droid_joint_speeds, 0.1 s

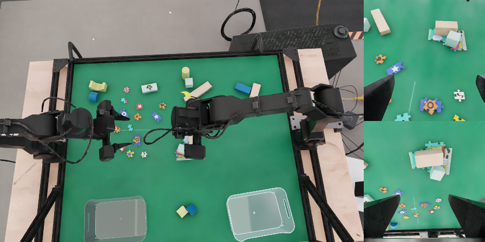R joints 0 107 86 -49 1 4, 11 -31 121, 3 34 -94, -100 9 0, 80. L joints 5 51 24 -9 0 0, 26 168 133, 7 -81 -58, -100 -9 0, 80. Camera -204 -12 971, 29 0 -96, -5 -100 -1

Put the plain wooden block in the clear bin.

[0.06, 0.49, 0.49, -0.60, -0.01, -0.07, 0.00, 0.00, 0.00, 0.00, 0.00, 0.00, 0.00, 0.00]
